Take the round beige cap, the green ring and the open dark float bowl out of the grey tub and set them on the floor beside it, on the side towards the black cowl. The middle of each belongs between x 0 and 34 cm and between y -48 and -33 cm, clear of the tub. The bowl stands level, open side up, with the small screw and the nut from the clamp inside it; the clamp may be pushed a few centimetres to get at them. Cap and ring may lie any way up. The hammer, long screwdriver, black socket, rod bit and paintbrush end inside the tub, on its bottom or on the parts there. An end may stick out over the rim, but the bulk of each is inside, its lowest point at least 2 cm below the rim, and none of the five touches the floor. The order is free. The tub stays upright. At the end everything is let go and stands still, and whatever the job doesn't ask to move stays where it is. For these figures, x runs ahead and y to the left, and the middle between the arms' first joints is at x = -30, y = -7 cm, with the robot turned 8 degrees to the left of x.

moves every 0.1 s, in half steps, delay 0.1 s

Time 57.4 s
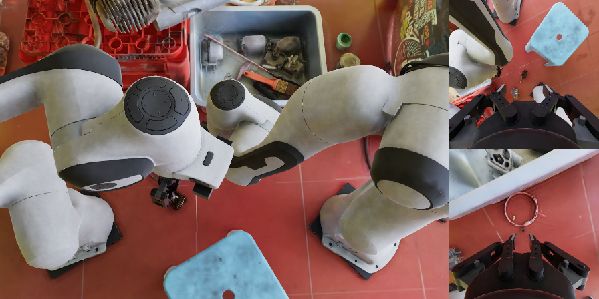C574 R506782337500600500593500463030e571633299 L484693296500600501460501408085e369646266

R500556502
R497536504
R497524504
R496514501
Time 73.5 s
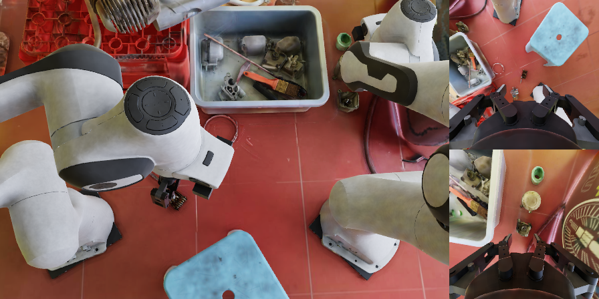C574 R596761374500600501597500524050e593631277 L484693296500600501460501408085e369646266

R502496500498500500526
R502500498500500500517
R502500500500500500508
hold
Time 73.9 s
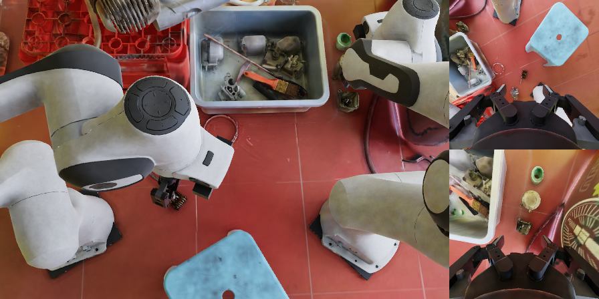C574 R597759373500600500597500524085e594631275 L484693296500600501460501408085e369646266

hold
hold
hold
hold
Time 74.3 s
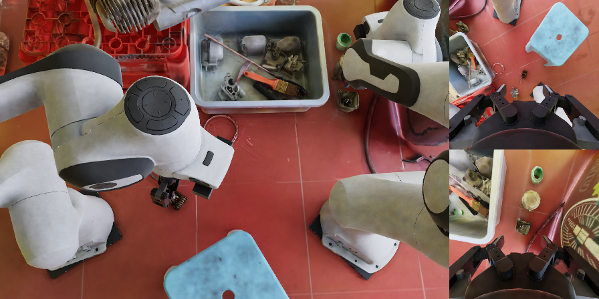C574 R597759373500600500597500524085e594631275 L484693296500600501460501408085e369646266

hold
hold
hold
hold
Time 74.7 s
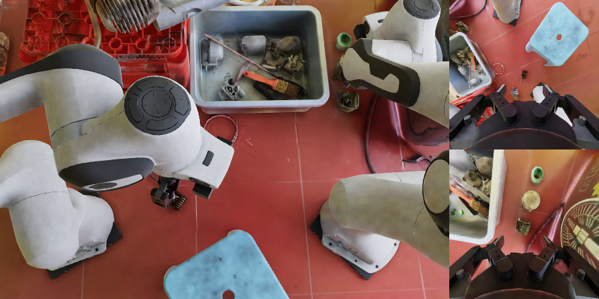C574 R597759374500600500597500524085e593631275 L484693296500600501460501408085e369646266

hold
hold
hold
